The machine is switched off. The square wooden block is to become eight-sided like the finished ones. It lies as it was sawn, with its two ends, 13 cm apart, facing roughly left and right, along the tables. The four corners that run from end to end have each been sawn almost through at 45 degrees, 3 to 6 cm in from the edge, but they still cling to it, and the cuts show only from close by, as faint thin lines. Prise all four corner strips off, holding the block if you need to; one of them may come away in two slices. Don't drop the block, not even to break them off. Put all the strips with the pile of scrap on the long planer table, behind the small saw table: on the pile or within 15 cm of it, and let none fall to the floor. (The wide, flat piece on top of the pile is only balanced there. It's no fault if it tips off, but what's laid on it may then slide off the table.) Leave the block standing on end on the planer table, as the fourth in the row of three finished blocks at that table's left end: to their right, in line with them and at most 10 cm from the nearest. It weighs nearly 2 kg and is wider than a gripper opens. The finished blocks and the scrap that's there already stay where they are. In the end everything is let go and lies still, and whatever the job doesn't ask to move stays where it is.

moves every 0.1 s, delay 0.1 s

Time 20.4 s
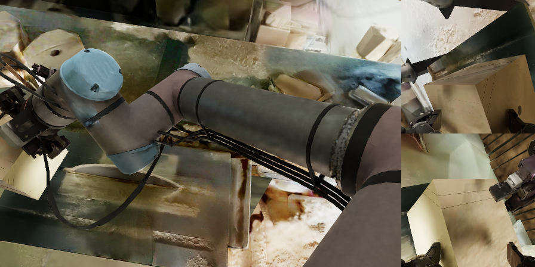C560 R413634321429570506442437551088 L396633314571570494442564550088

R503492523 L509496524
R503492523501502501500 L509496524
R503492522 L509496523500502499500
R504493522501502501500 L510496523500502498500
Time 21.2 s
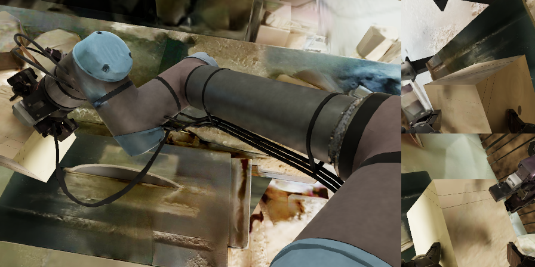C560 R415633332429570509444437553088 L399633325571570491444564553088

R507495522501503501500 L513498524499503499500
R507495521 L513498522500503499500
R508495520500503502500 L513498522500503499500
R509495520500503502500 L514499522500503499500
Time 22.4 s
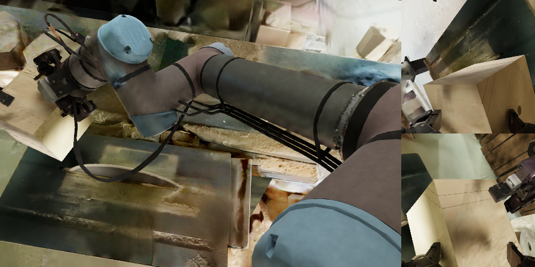C560 R423634346430570514448437557088 L406634341570570485448564557088

R514498518501503501500 L519500519499504499500
R514498518501503501500 L520500519499504499500
R514497517501503501500 L520500519499504499500
R514497517501503501500 L520500518500503499500
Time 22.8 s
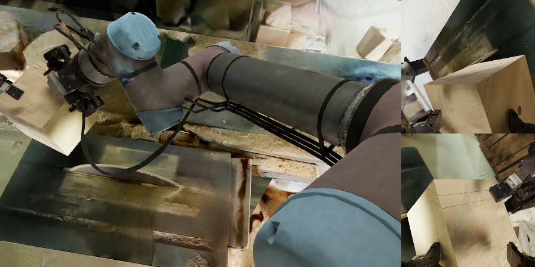C560 R426635350431570516450437559088 L409634346569570483450564558088

R515497516501503501500 L520501517500503499500
R515497515501503502500 L521501516500504499500
R516497515501503502500 L522501516500504499500
R517497514501503502500 L523502516500504499500
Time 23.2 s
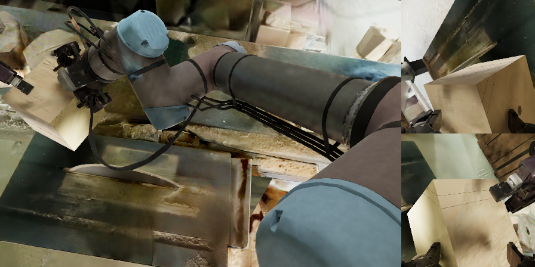C560 R430636354431570518451437560088 L413635350569570481451564560088

R517497514501504501500 L524502516500504499500
R518497514501504501500 L524502516500504499500
R517497513502503501500 L523502515500504499500
R517497513502503501500 L523502515500504499500
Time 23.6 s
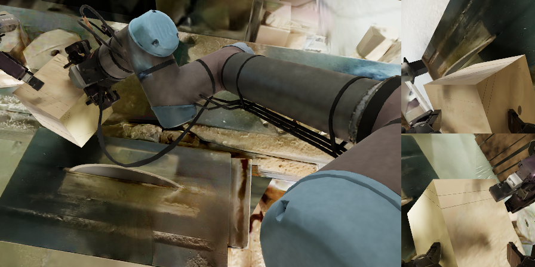C560 R435637357432570520453437562088 L417636354568570479453564561088

R517498513502503501500 L523503514499504499500
R517499513502503501500 L523503514499504499500
R517499513501503501500 L524504514499503499500
R518500513501503502500 L524504514499503499500
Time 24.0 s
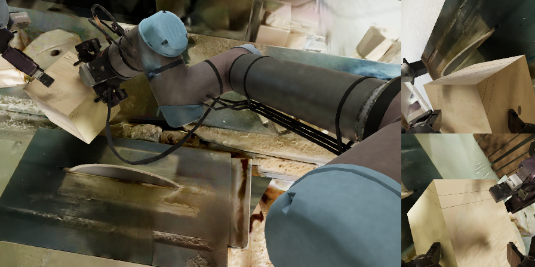C560 R439638360432570522455437563088 L422638357567570477455564562088

R518500513501503502500 L524504514500503498500
R517499512501503502500 L524503513500503498500
R517500512501503501500 L524504513500504498500
R517500511502503501500 L524504513500504499500
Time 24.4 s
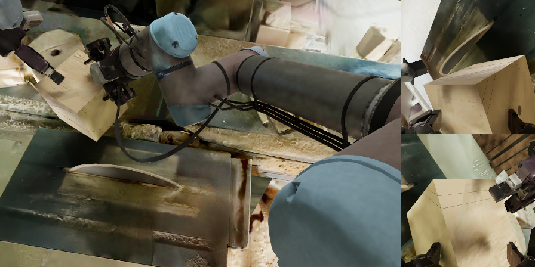C560 R444639363433570524457437565088 L426639361567570475456564563088

R517500512502502501500 L524505513500503499500
R517501512502502501500 L525505513500503499500
R518501512502502501500 L525505513500503499500
R518501512501502501500 L525505513500503499500
